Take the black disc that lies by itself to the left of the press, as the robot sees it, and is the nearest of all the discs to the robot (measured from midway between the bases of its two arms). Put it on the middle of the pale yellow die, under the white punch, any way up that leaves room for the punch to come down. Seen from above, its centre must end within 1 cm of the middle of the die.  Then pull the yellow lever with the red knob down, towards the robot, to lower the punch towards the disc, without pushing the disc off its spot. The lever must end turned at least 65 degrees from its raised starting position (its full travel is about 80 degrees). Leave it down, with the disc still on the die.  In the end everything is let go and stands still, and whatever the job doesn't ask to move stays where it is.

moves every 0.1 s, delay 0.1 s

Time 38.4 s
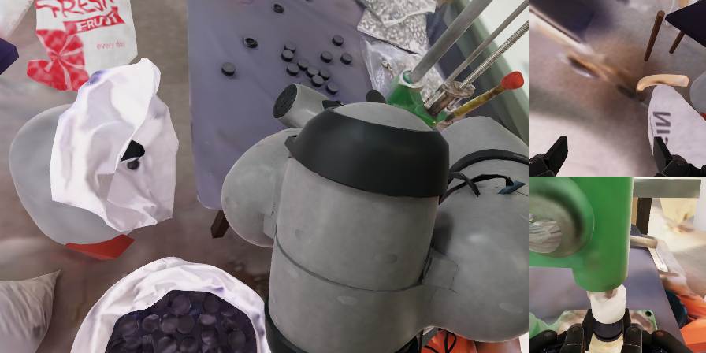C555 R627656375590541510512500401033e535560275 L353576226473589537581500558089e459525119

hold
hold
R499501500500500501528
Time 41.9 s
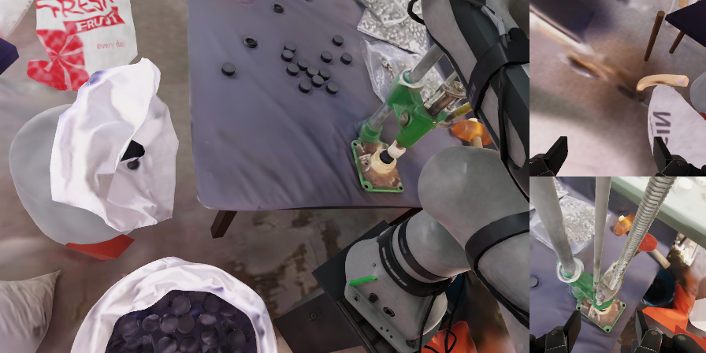C555 R612578367549583526564485425061e587548233 L353576226473589537581500558089e459525119

R534456474498479514500e546507488
R535464477497479515500
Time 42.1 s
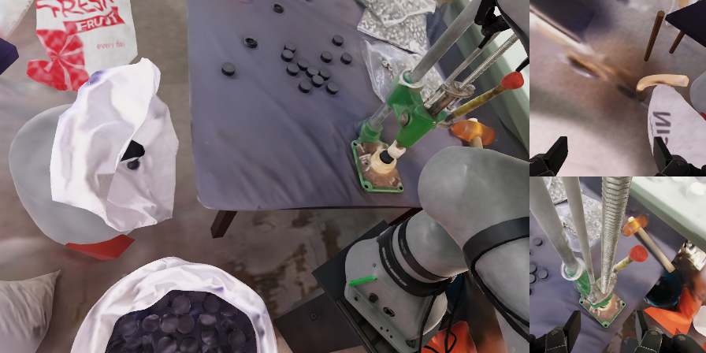C555 R617570364540586531573490433061e592551230 L353576226473589537581500558089e459525119

R536476482495479516500
R538483486494479515500
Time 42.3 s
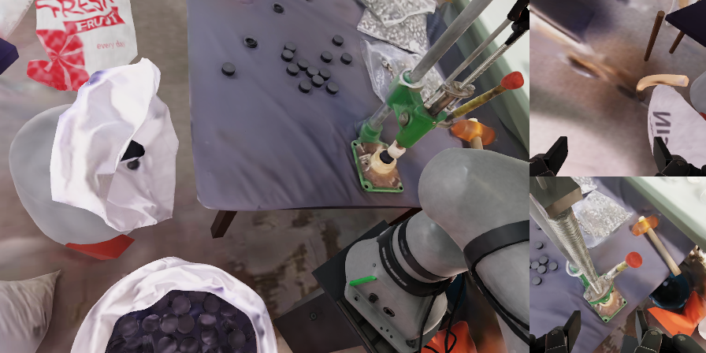C555 R623563361526590535583498444061e599552228 L353576226473589537581500558089e459525119

R539493494492479515500
R539501500490479514500
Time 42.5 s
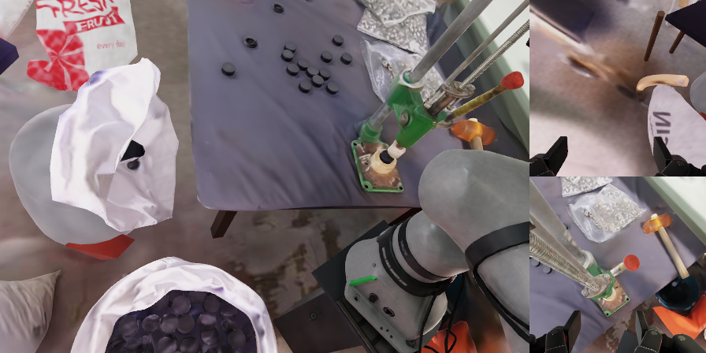C555 R628561359515592537589504454061e604551228 L353576226473589537581500558089e459525119

R537512510487479514500
R536519517485479513500
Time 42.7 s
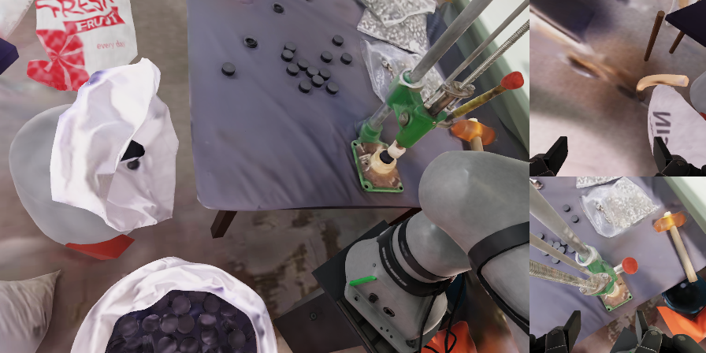C555 R633561359504593536593510464061e610548229 L353576226473589537581500558089e459525119

R533527527483479511500
R532532534483480510500
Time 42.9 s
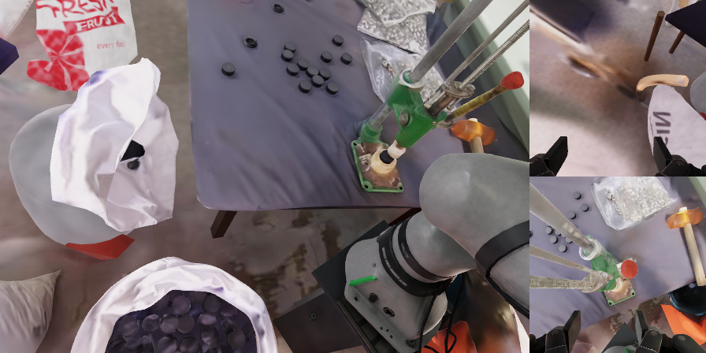C555 R637565361493595531595516475061e616543232 L353576226473589537581500558089e459525119

R527538538484482508500
R524542539486485506500
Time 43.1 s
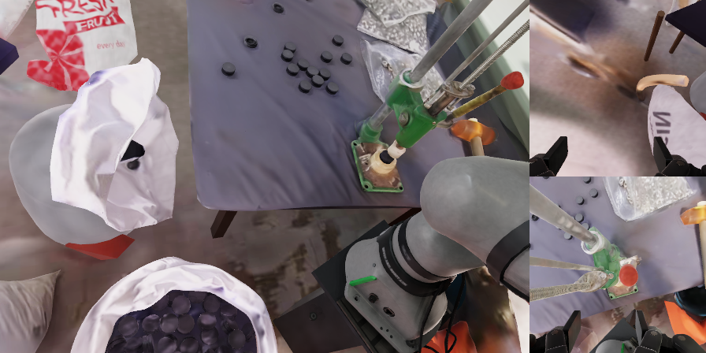C555 R640570366484596523597520484061e624535238 L353576226473589537581500558089e459525119

R517541530489490502500
R511538520492495499500
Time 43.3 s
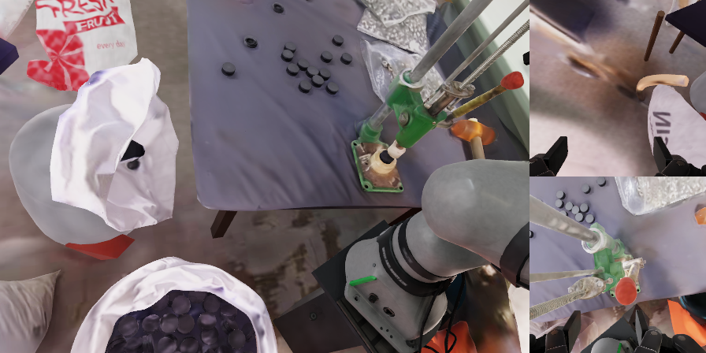C555 R642577371478596516597524491061e630528244 L353576226473589537581500558089e459525119

R507532511495498498500
R505528506498500497500
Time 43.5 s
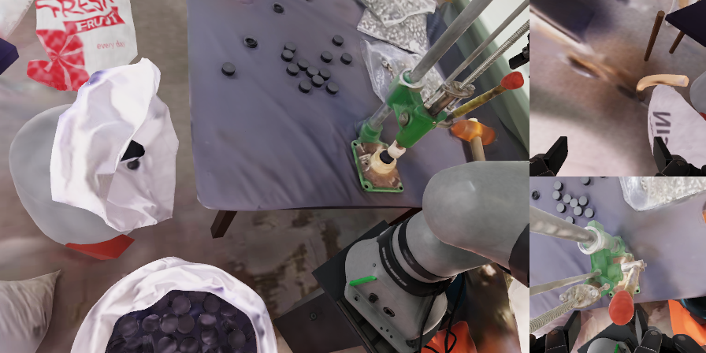C555 R642582374477597512597524493061e632524249 L353576226473589537581500558089e459525119

R504520503
R505513501
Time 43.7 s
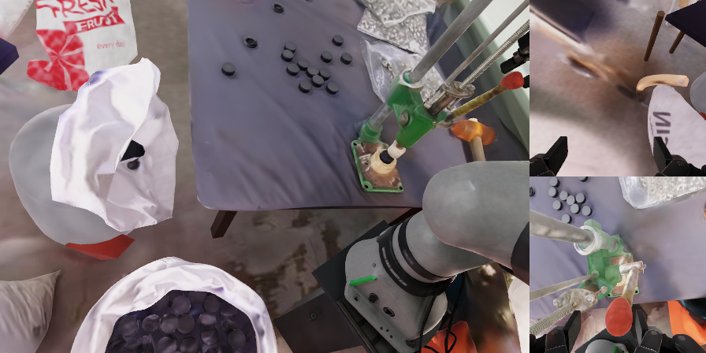C555 R642586375477597510597524493061e632522251 L353576226473589537581500558089e459525119

R506508500
R507505500
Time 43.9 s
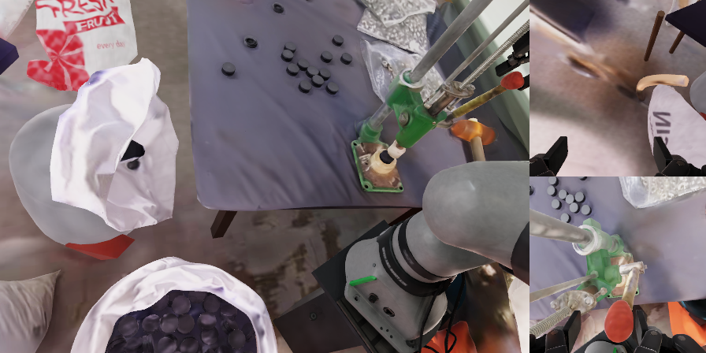C555 R642587375477597510597523493061e632522251 L353576226473589537581500558089e459525119

R507504500
R507504500
R507504500
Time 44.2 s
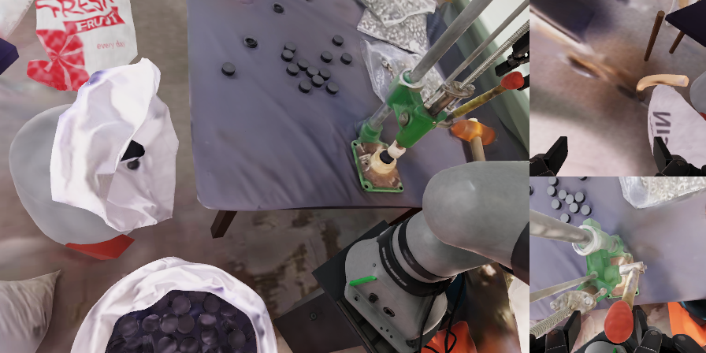C555 R642587375478597510597523493061e632522251 L353576226473589537581500558089e459525119

R505504500
R502503500
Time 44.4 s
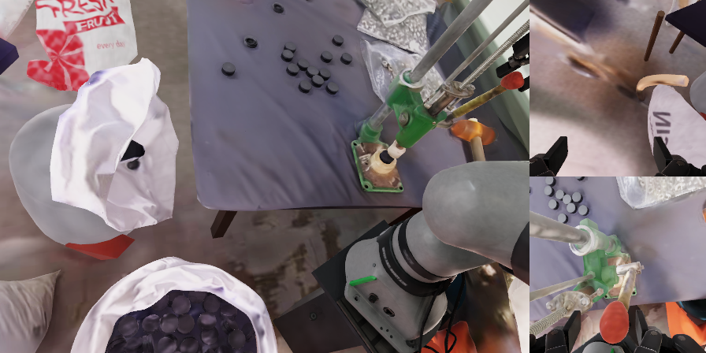C555 R643588375478597511597522493061e632522251 L353576226473589537581500558089e459525119

hold
hold
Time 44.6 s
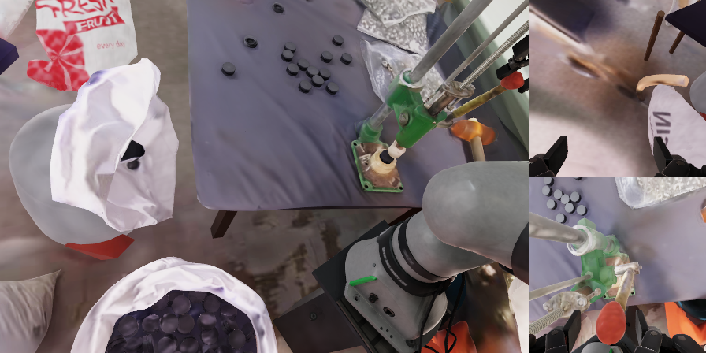C555 R643588375479597511597522493061e632522251 L353576226473589537581500558089e459525119

hold
hold
R499499501500501501460
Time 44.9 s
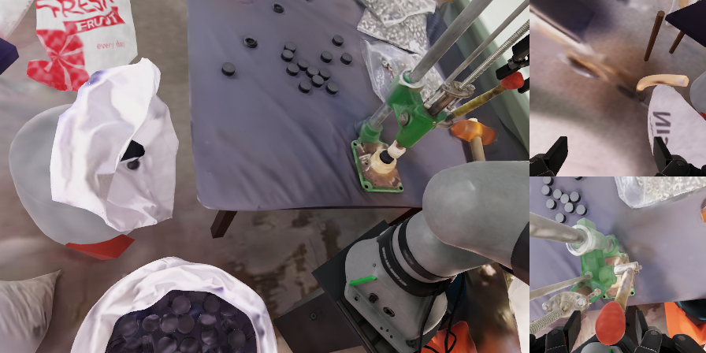C555 R643588375479597510597522493061e632522251 L353576226473589537581500558089e459525119

R499499501500500501460
R499499501500500501460
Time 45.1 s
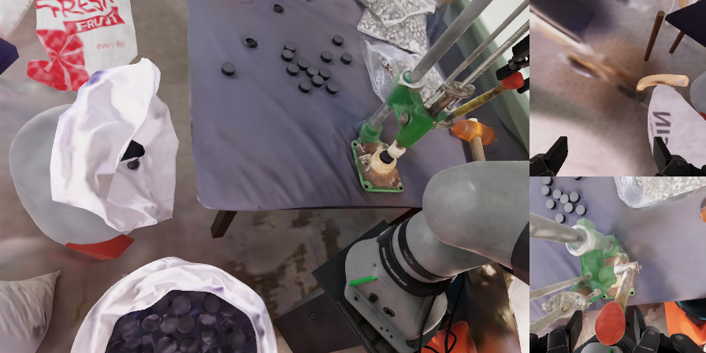C555 R643588375479597510597522493058e632522251 L353576226473589537581500558089e459525119

R499499501500500500460
R499499501500500500461
